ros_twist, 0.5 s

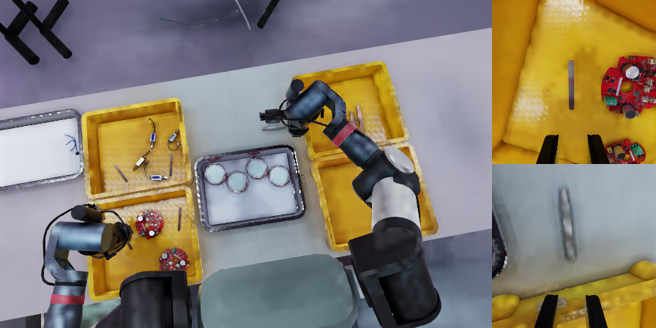R 470 -190 91, 20 -1 -98, 97 -12 20, 20. L 177 414 96, 0 0 -100, 38 -92 -1, 20. Camera 69 33 1168, 25 -4 -97, -17 -99 -1

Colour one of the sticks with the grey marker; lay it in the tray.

right_twist: {linear: {x: 0.020, y: 0.026, z: -0.030}, angular: {x: -0.04, y: -0.01, z: 0.20}}
right_gripper: {position: 0.020}
left_twist: {linear: {x: -0.001, y: 0.003, z: -0.001}, angular: {x: 0.00, y: 0.00, z: 0.01}}
left_gripper: {position: 0.020}
